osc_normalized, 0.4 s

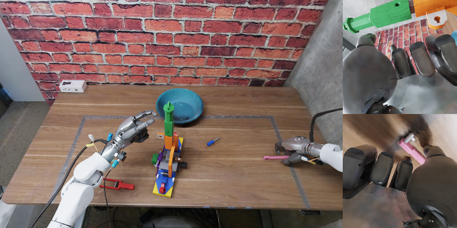R 551 -498 12, 0 11 -99, -100 -6 0, 34, tips -21 -135 248, -18 -178 249, -3 -137 150, 18 -140 143, 34 -151 127. L 526 83 308, 4 -93 37, 91 -12 -40, 37, tips -47 142 238, -46 188 238, -19 146 142, 0 150 131, 19 159 122. Camera 41 8 890, 66 1 -75, 2 -100 0

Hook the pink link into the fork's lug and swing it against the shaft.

[0.003, 0.001, -0.016, 0.000, 0.000, 0.000, 0.61, 0.014, -0.028, -0.010, 0.012, 0.036, -0.012, 0.000, 0.000, 0.000, 0.000, 0.000, 0.000, 0.000, 0.000, 0.000, 0.000, 0.000, 0.000, 0.000, 0.000, 0.000, 0.15, 0.000, 0.000, 0.000, 0.000, 0.000, 0.000, 0.000, 0.000, 0.000, 0.000, 0.000, 0.000, 0.000, 0.000, 0.000]
